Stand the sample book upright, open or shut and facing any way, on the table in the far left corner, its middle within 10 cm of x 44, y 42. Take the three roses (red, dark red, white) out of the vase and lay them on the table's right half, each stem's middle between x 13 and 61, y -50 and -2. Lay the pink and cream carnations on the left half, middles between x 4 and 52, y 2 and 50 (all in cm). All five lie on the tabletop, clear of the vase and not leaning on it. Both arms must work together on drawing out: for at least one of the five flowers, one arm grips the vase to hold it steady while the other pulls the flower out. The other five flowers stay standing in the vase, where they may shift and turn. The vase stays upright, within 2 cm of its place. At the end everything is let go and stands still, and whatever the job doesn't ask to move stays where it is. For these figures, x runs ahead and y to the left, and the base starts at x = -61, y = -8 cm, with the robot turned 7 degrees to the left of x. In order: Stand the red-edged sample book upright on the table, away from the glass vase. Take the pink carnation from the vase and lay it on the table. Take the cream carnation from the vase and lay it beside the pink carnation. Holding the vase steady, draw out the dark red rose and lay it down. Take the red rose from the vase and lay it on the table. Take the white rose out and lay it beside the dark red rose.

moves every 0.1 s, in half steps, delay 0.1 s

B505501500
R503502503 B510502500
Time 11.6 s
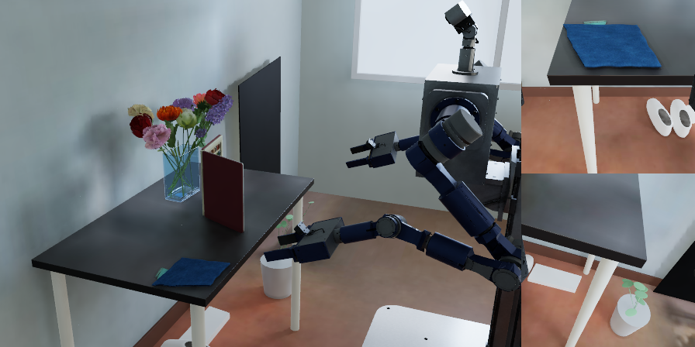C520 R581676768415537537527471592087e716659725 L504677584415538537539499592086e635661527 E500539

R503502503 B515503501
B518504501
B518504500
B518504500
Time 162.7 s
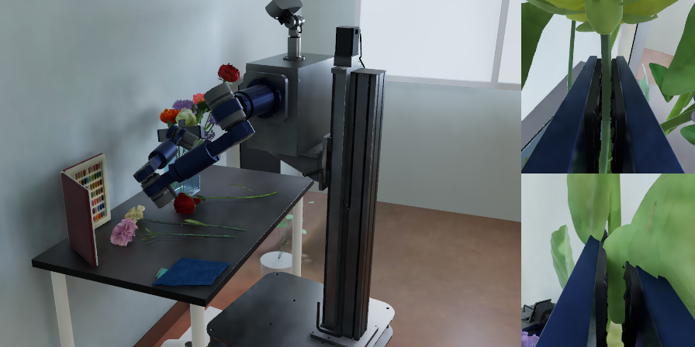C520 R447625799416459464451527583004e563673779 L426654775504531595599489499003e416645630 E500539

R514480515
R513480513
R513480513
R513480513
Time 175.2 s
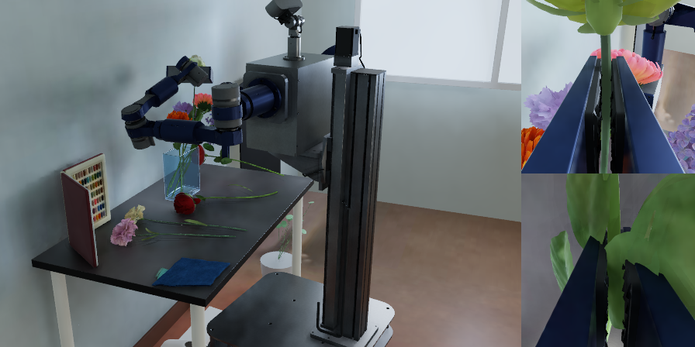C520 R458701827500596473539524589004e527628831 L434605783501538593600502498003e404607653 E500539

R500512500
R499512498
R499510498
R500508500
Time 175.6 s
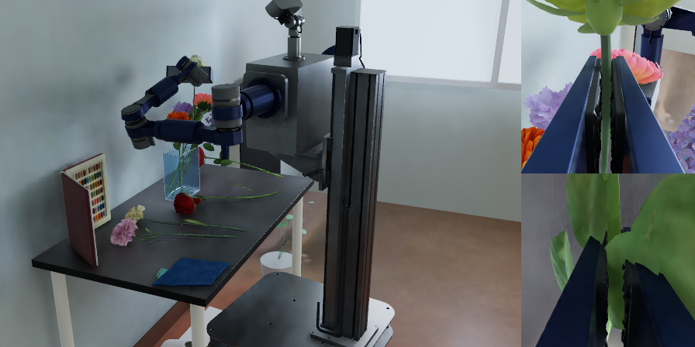C520 R458703827501597474539524589004e526628830 L434605783501538593600502498003e404607653 E500539

R500508500
R501508497
R501508497501498497500
R500510500
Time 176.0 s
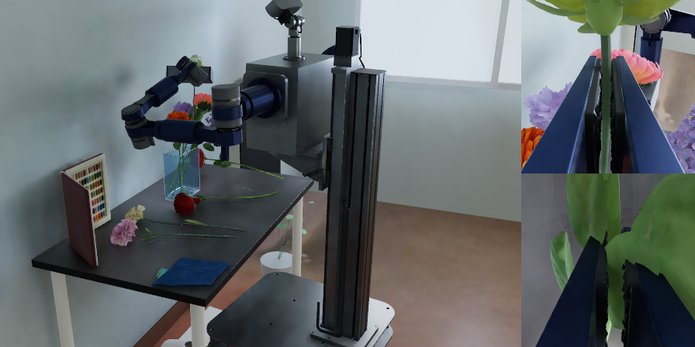C520 R459705826503596474539523589004e526629830 L434605783501538593600502498003e404607653 E500539

R500508500
R500508500
R499508498
R499508498
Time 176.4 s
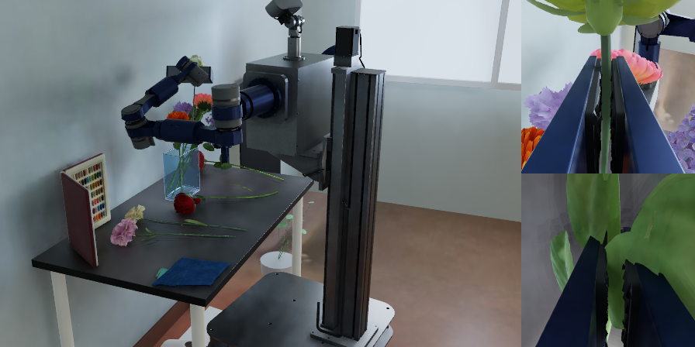C520 R458706826503597474539523589004e525629829 L434605783501538593600502498003e404607653 E500539

R500508500
R500504500500500500518
R500502500500500500518
R500500500500500500506
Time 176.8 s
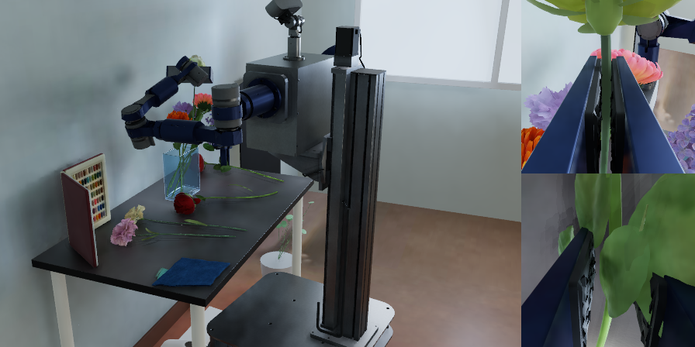C520 R458707826503597474539523589021e525629829 L434605783501538593600502498003e404607653 E500539

hold
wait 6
R501490502 L501488502
R500478507 L501478502
R500474507 L500474500
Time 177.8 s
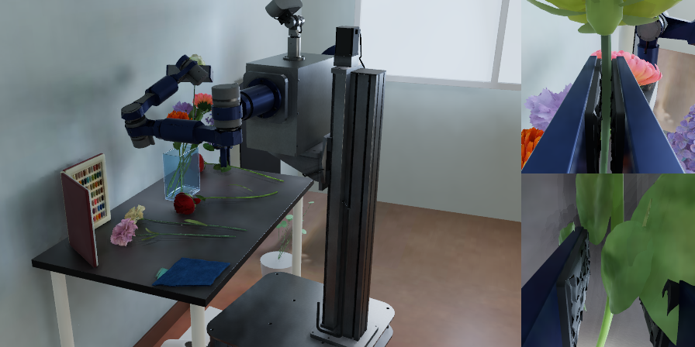C520 R459706826504597474538522590022e525629829 L434603783501538593600502498003e404605653 E500539

R499478506 L500478500
R499478506 L507486496497502502500
R500474507 L511494491
R500472507 L512496488497504502500
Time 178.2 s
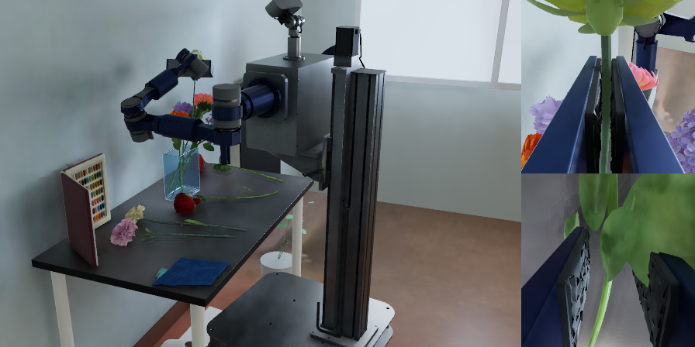C520 R459700828504597474538522590022e524626831 L435599782502540592600503496003e404601654 E500539

R500474507 L512496488497506502500
R500476507 L513496490498504501500
R506482506 L515502486497506502500
R512490504497500499500 L517508482494508501500e493484488
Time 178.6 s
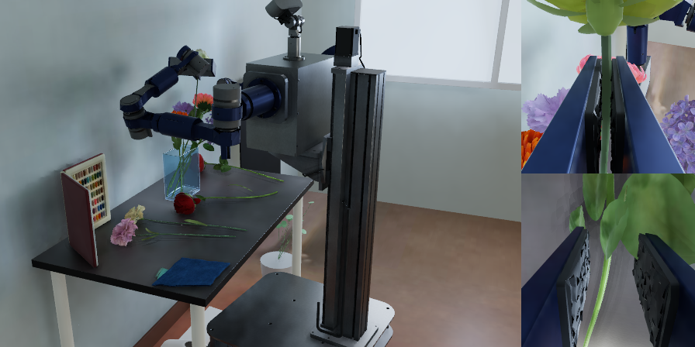C520 R459695829503597474538523590022e525625832 L439599779506542590600504491003e403599653 E500539

R515492505 L517510482494506501500
R515492502497500502500 L517510482495506503500
R515492502 L519510481495508503500
R515492505498498501500 L519510481495508503500
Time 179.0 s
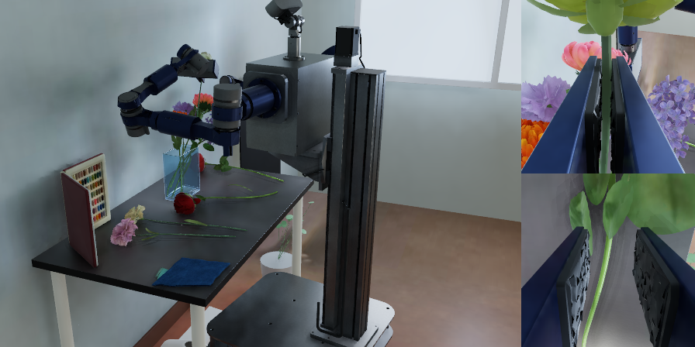C520 R462693830503596472538525589022e528625834 L442601776510546588599505486003e402597652 E500539

R515492505496498500500 L517510482495506503500
R511496503 L512506488
R514494503 L513506487498506501500
R520492502498500501500 L517510482497508502500
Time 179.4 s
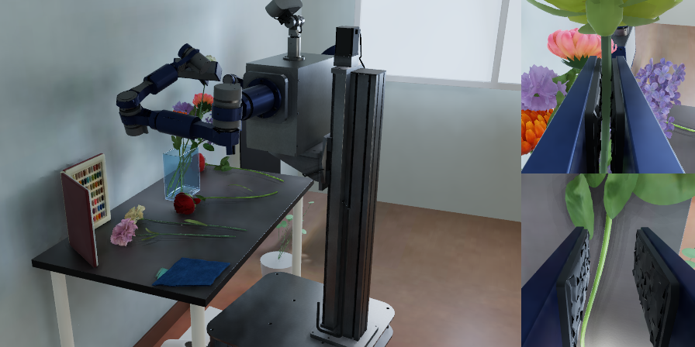C520 R465692831503596470537526589022e531625836 L446603772513548587598507482003e402596650 E500539

R522492501497500502500 L517512482494506501500e495484491
R522492501497498502500 L517510482494508501500e496482493
R523492503497498502500 L517508482495508503500
R523492503 L517512482495506503500
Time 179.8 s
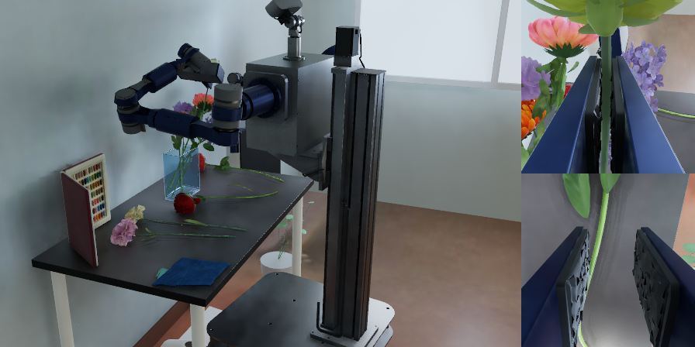C520 R470690831501595468536530589022e536627838 L450606768517552583597507475003e401594649 E500539

R523490503497500502500 L519512481495506503500
R520492502 L518510484495506503500
R519488500497500499540 L515512486495508503500
R520482497498500501540 L517514485495508503500
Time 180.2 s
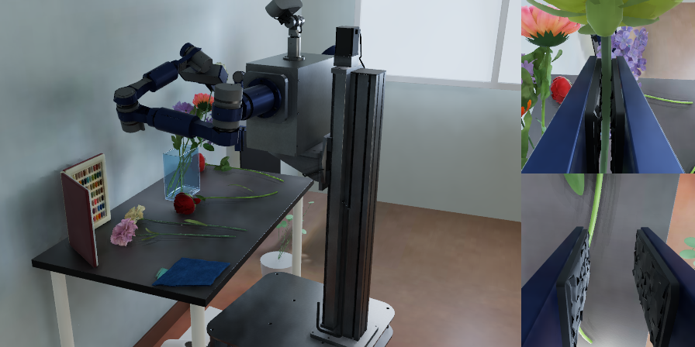C520 R474688831501594466535532588046e541627840 L454608765520556581595509470003e401593649 E500539

R518480496498500501540 L517514485495506503500
R518480496500500500524 L517514485495506503500
R517480497500500500506 L518516487495508503500
R518480496 L518514487495508503500
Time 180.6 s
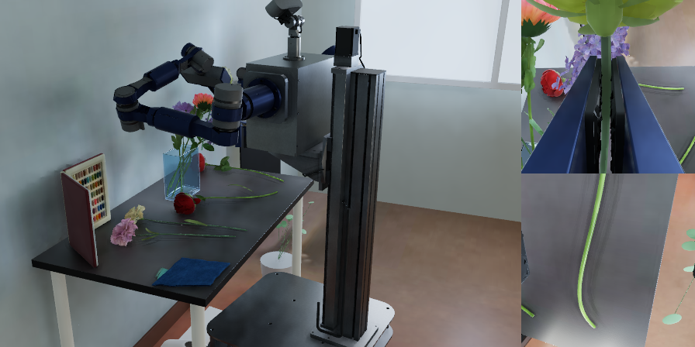C520 R478683830500594466535532588085e544627842 L457611762523559577593510465003e401593648 E500539

R518480496499500503500 L518514484495506503500
R517482497 L517514485497506502500
R517480497 L514516489495506503500
R516478495 L515518491496506505500e501486502
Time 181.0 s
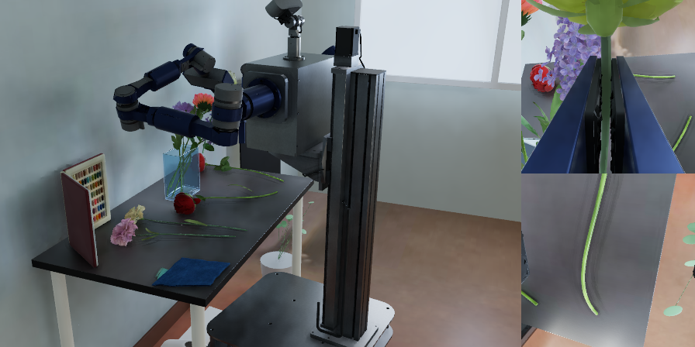C520 R482679829499594465535533588085e548627843 L460614759525562574591510461003e401592649 E500539

R515478493 L515520491496508505500e500488500
R515480493 L516520492495508503500
R515480493501500502500 L515520491495506503500
R515478493 L515518491496506505500
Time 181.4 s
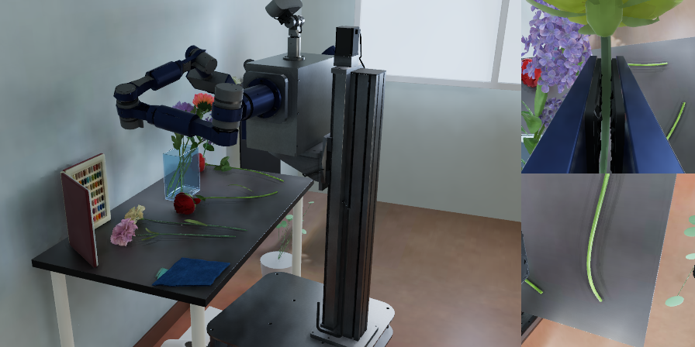C520 R485674828499594465534533588085e550626844 L464618757527566571589512456003e401591649 E500539

R516478495 L515518491496508505500
R516480495 L515518491495506503500
R515480493501500502500e510506501 L515522493495506503500
R514478492e512506500 L514524496494506506500
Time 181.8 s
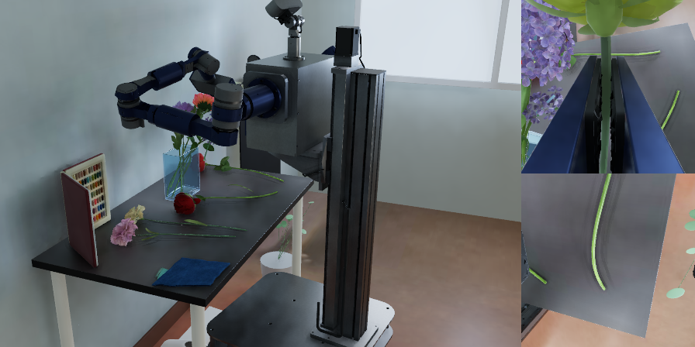C520 R488669826498594466534533588085e553625846 L467622755528569567586513451003e402591651 E500539

R515480491499500503500 L512524497494506506500
R516480492500500504500 L512524497496506505500
R516480492 L514524496496506505500
R516478492 L514524496496508505500
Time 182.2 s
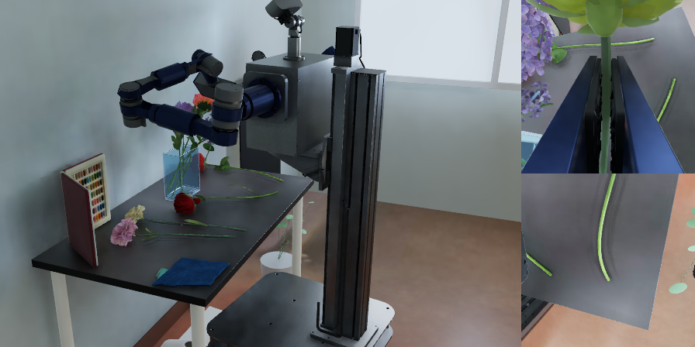C520 R492664824496594466534533588085e556625846 L470628754528573563582515445003e403590654 E500539

R515478493501502502500 L512524497496506505500
R512482493 L512522497496506505500e506490510
R512486493 L512524500496506505500
R510488494501500502500 L510526501496504505500
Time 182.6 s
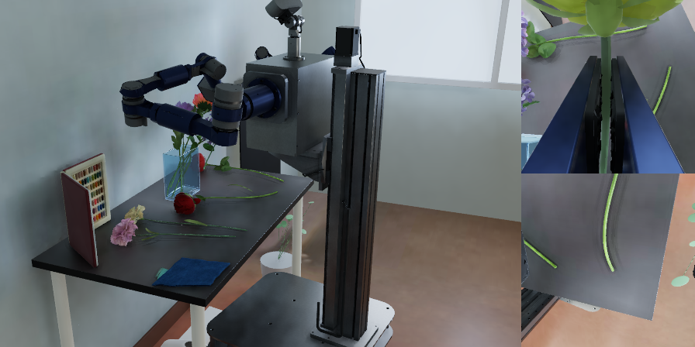C520 R494661823495594467534533588085e558624847 L473634754528576559579516441003e405590656 E500539

R509488495 L510526501494506506500
R510488496 L509526504495506508500
R510486494499502503500 L511526503497504507500
R510486494 L510526501496506505500
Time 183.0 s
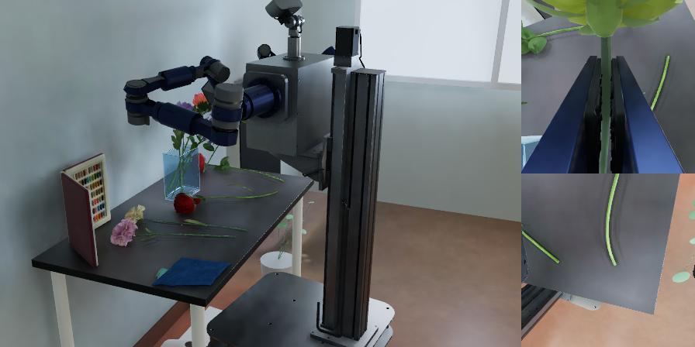C520 R496658822493594467534533588085e560623848 L475638754527579556576518438003e406590659 E500539

R511488495 L510526501496506505500
R509490495501500502500 L510524501496504505500
R503494498 L508524502496504505500
L508526505494506506500
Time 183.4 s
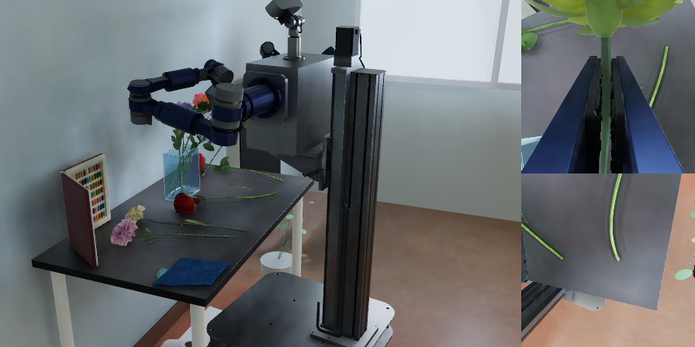C520 R498656821492594467534533588085e561622848 L477644754526581552573519435003e408590663 E500539

L508526505495506508500
L509526504495504508500
L509526504494504506500
L509526504494506506500
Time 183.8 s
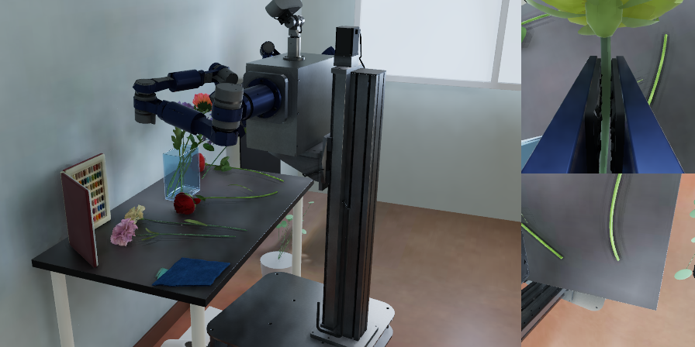C520 R498656821492594467534533588085e561622848 L479650756523585547569520431003e412590667 E500539

L508526505494506506500
L507524503496504505500
L507524503497504507500
L506526506495504508500e519488519
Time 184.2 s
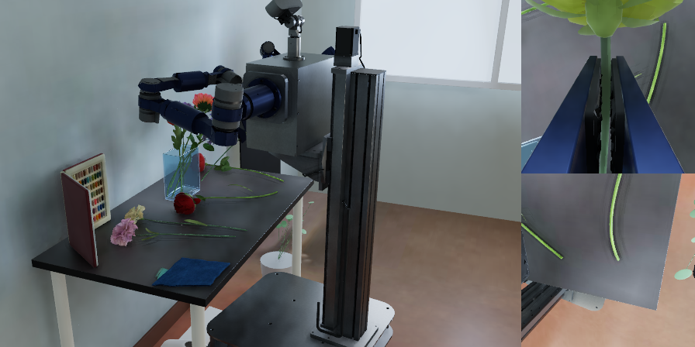C520 R498656821492594467534533588085e561622848 L480655756521587544566521428003e415590670 E500539

L506526506493504507500e521488522
L506526506494504509500
L506526506495504508500
L506526506494504506500
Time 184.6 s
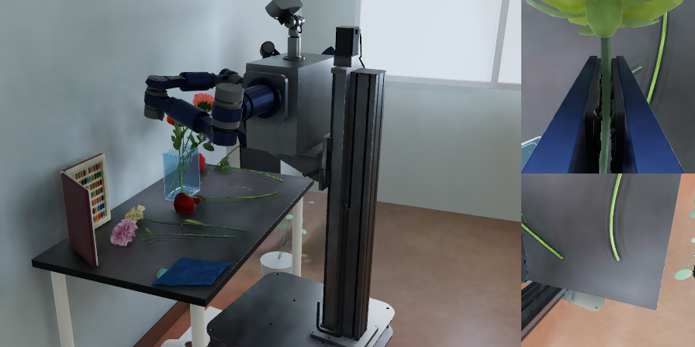C520 R498656821492594467534533588085e561622848 L481660758517590540563521425003e419589675 E500539

L507526507494504506500
L505516504496502505500
L503518505496502505500
L502524508495504508500
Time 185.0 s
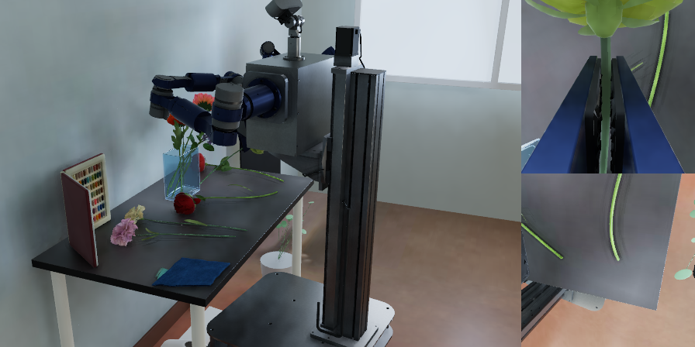C520 R498656821492594467534533588085e561622848 L482665759514592536560521423003e423589679 E500539

L504526507494504509500
L504526507494502509500
L505526509494502509500
L505526509494504509500
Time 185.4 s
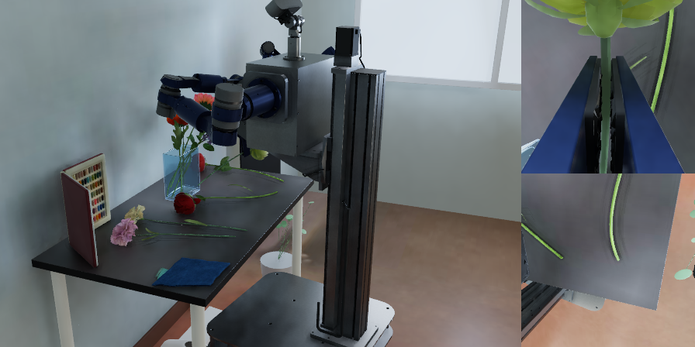C520 R498656821492594467534533588085e561622848 L482670761509595531557521421003e429590683 E500539

L504522507494504506500
L501522506494502506500
L501526506495502508500
L504528507495502508500
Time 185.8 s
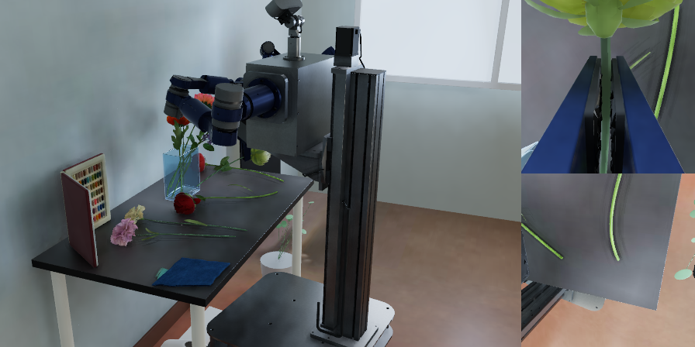C520 R498656821492594467534533588085e561622848 L483676763504596527554521419003e435591687 E500539

L502526508493502507500
L504526507493504507500
L504528507494502506500
L503524505494502506500
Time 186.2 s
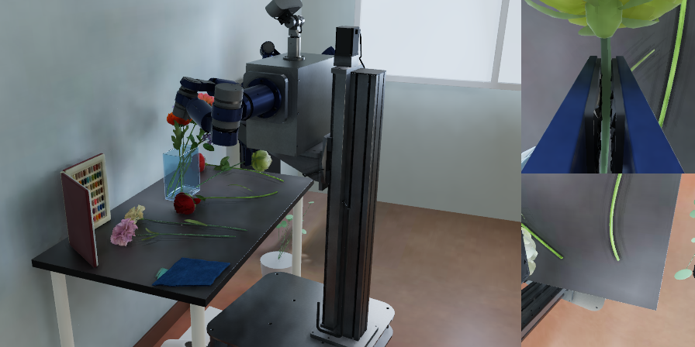C520 R498656821492594467534533588085e561622848 L483682765500597523552520417003e441594690 E500539

L503524505496502505500
L503526505498502504500
L502528503496502505500
L502526503
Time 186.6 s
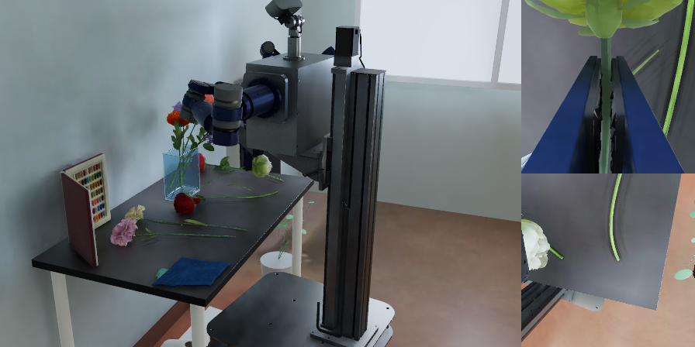C520 R498656821492594467534533588085e561622848 L483687766496598520550519415003e447597692 E500539

L502524503498502504500
L502522503
L504520502498500504500
L501518502
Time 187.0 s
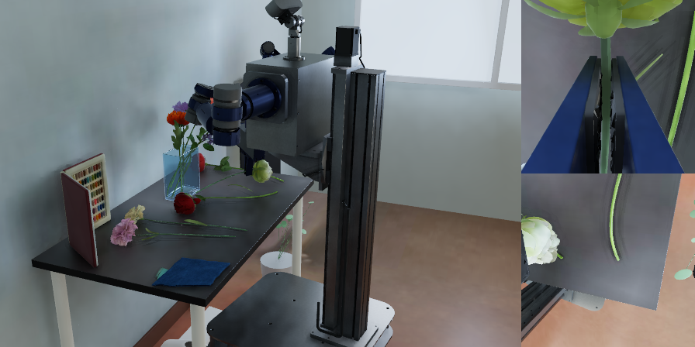C520 R498656821492594467534533588085e561622848 L484692766493598518549519415003e451600694 E500539

L501516502497502502500
L501510502
L503510501
L500512500
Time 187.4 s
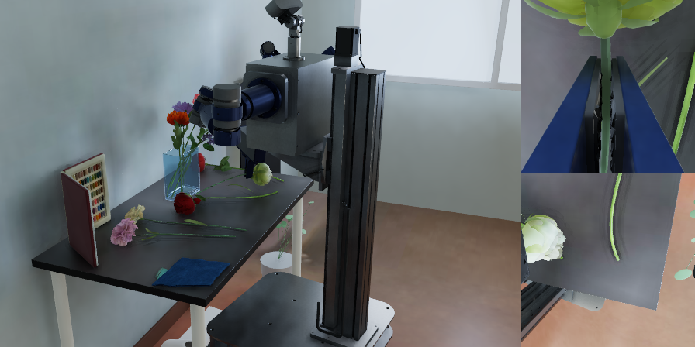C520 R498656821492594467534533588085e561622848 L484695767493598517548518414003e454601694 E500539

L500510500
L501510502
L501510502
L500508500
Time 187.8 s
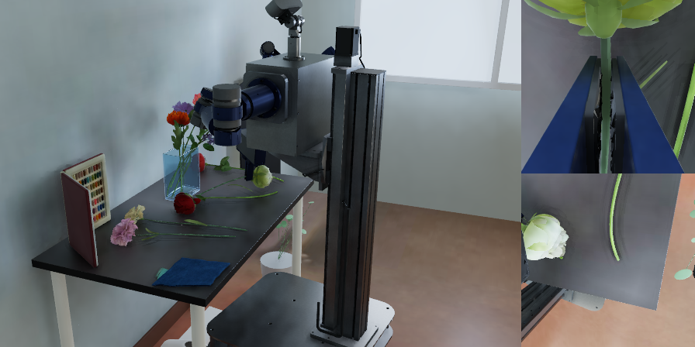C520 R498656821492594467534533588085e561622848 L484697767493598516548518414003e454603694 E500539

L500508500
L500508500
L500508500499500503500
L500510500
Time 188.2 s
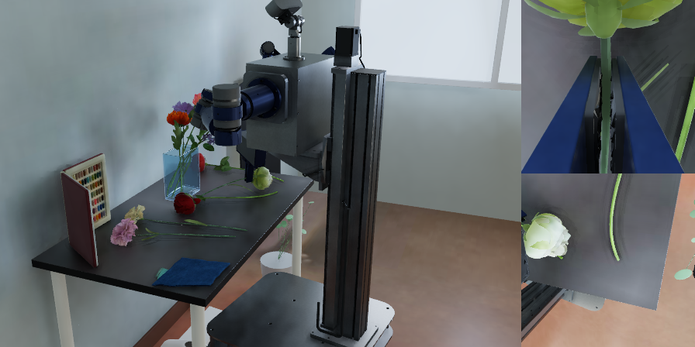C520 R498656821492594467534533588085e561622848 L484698767492598516548518414003e455604694 E500539

L501510502
L500508500
L502508499
L500508500
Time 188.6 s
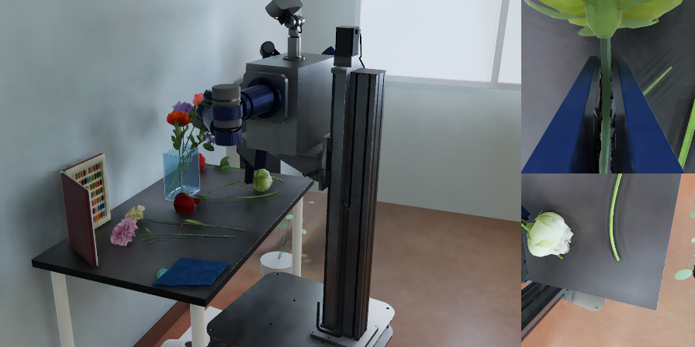C520 R498656821492594467534533588085e561622848 L484700767492598516548518414003e456605694 E500539

L498506501
L500504500500500500519
L501502502500500500519
L501500502500500500506
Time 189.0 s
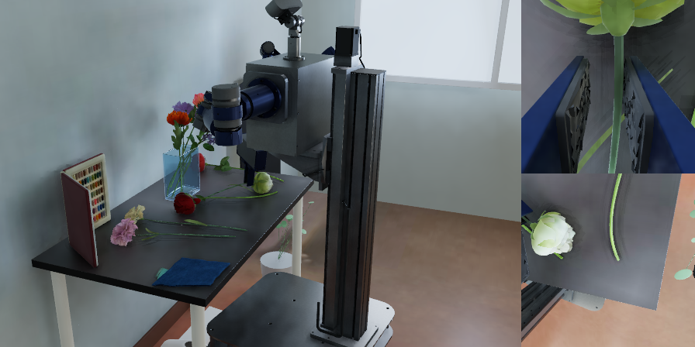C520 R498656821492594467534533588085e561622848 L484701767492598516548518414022e457605694 E500539

hold
hold
hold
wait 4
L501488497
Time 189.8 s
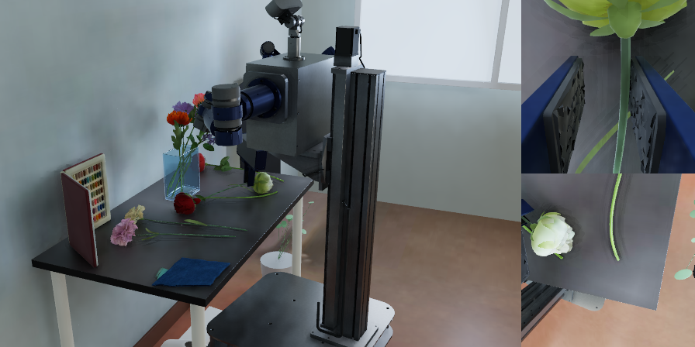C520 R498656821492594467534533588085e561622848 L484701767492598516548518414022e457604694 E500539

L501476494
L501472497
L501480497
L501480497
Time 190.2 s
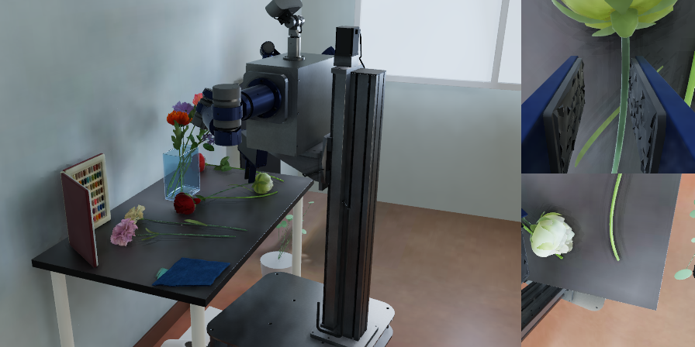C520 R498656821492594467534533588085e561622848 L485696766492598516547518414022e455602695 E500539

L501476497
L501474494
L501472494
L501474497
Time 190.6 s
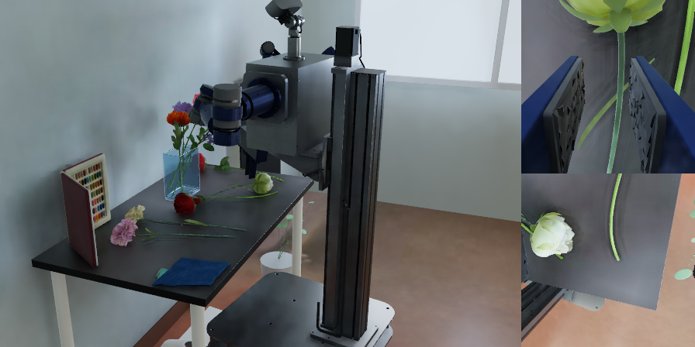C520 R498656821492594467534533588085e561622848 L486691765492598516547518414022e453599694 E500539

L493480493
L486484485499500498500
L483484484
L483484484499500498500
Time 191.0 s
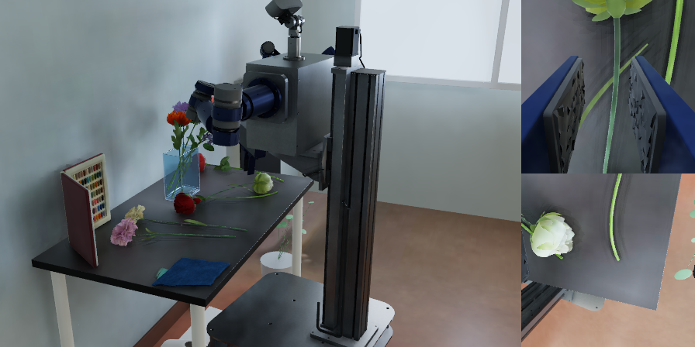C520 R498656821492594467534533588085e561622848 L484687762493598516547517414022e449596693 E500539

L486484485
L483488484497498499540
L482490483497498499540
L481490481499500498540
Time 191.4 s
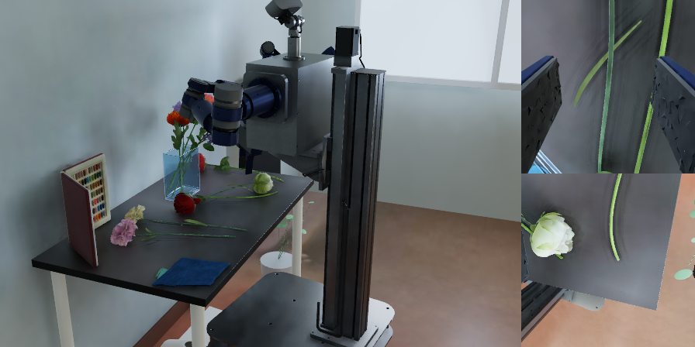C520 R498656821492594467534533588085e561622848 L480684759493599514548516414062e444594691 E500539

L480490482499500498524
L480492482499498498506
L481492481
L482490483499500498500
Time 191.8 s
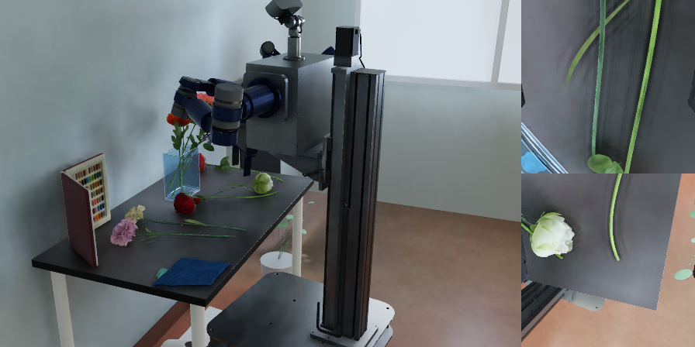C520 R498656821492594467534533588085e561622848 L476682754495599513549514414085e438592688 E500539

L484492486
L484494486499498498500
L484492482
L483490480
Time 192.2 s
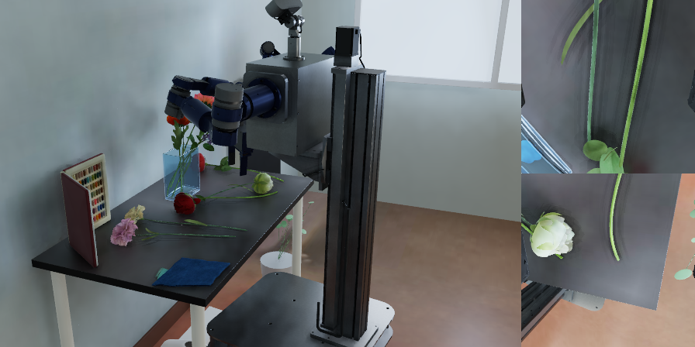C520 R498656821492594467534533588085e561622848 L473681751496599513549513414085e433591686 E500539

L483490480499500498500
L483492480
L485492479
L485490479
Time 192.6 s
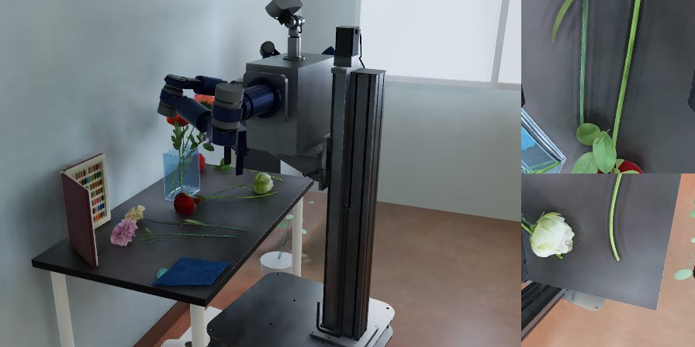C520 R498656821492594467534533588085e561622848 L470679746497599512549512414085e428590682 E500539

L485492483499500498500
L485492483
L486492481
L485492479
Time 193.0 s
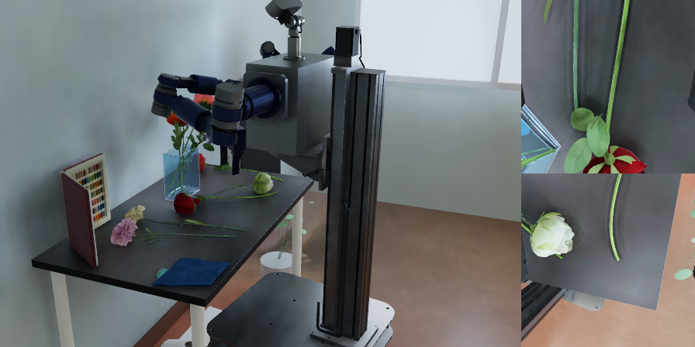C520 R498656821492594467534533588085e561622848 L467677742497599511549511414085e424588679 E500539

L485490479
L485490479
L485490479499498498500
L485490479
